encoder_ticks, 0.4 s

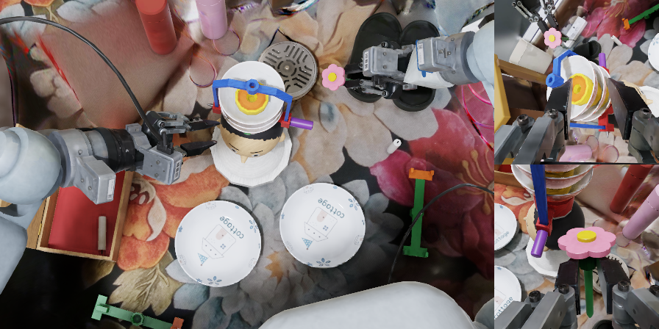R joints -55 48 27 106 -5 -23 -77, 451 -179 371, 29 63 -72, 96 -22 19, 16. L joints 27 -23 15 -115 -14 -14 52, 382 55 467, 10 -83 -55, -69 34 -64, 31. Camera 118 64 1436, 21 -5 -98, -24 -97 0
1428,2590,2350,3249,1987,1787,1168,16,2351,1792,2221,735,1892,1887,2640,31

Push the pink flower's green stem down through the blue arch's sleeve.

1492,2600,2340,3257,2172,1785,1189,0,2516,1866,2223,796,1636,1791,2496,55
